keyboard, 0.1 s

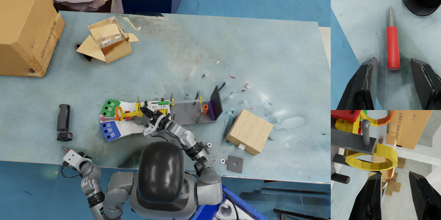R -79 848 351, -79 20 58, -26 -97 -2, 30. L -384 969 168, -66 60 45, 56 -1 83, 38. Camera 983, 2 92 38, 100 -2 0

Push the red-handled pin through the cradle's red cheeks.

L> x6
